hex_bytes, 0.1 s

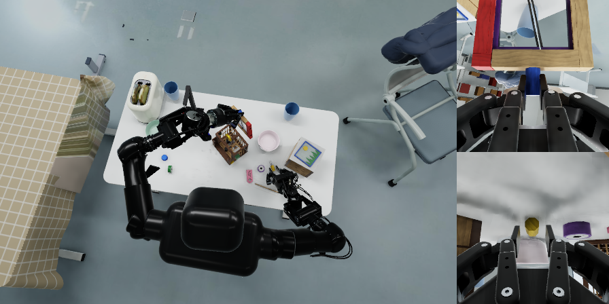R 223 1422 321, -22 65 73, -96 0 -29, 34. L 40 1108 497, 72 56 41, -59 19 79, 17. Camera 1444, -1 96 28, 100 1 0

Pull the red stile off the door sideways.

76980B79F8008008009B5800800800800800800F71
